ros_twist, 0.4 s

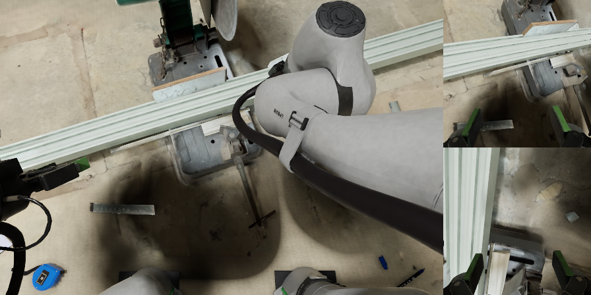R 492 -153 198, 14 0 -99, -85 -51 -12, 91. L 298 326 296, 58 -34 -74, 0 -91 42, 90. Camera 157 12 828, 32 0 -95, 0 -100 0

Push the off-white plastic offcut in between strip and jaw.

right_twist: {linear: {x: 0.001, y: -0.001, z: -0.001}, angular: {x: 0.00, y: 0.00, z: 0.00}}
right_gripper: {position: 0.091}
left_twist: {linear: {x: 0.000, y: 0.000, z: 0.000}, angular: {x: 0.00, y: 0.00, z: 0.00}}
left_gripper: {position: 0.091}
